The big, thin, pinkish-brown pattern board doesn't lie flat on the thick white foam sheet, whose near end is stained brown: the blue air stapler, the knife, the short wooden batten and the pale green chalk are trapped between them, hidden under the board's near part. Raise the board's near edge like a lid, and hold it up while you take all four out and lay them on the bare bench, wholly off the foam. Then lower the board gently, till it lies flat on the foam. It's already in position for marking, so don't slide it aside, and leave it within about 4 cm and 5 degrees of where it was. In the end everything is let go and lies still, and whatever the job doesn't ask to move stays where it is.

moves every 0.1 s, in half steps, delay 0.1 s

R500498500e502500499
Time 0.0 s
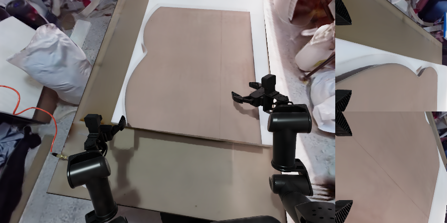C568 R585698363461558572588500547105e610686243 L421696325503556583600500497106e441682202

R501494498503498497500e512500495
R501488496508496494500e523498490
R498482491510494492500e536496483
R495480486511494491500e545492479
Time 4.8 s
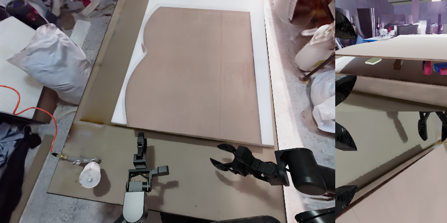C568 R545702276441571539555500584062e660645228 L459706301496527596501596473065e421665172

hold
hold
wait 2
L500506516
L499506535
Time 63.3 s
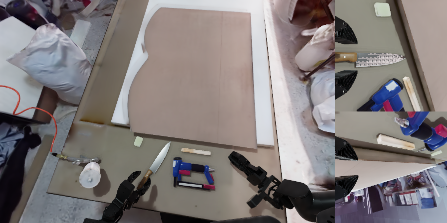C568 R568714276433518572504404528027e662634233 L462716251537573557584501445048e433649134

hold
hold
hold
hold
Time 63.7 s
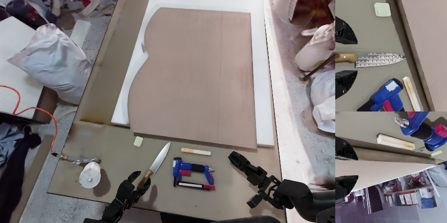C568 R568714276433518572504404528027e662634233 L462716251537573557584501445048e433649134

hold
hold
hold
hold
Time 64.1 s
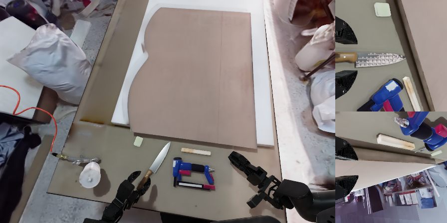C568 R568714276433518572504404528027e662634233 L462716251537573557584501445048e433649134

done
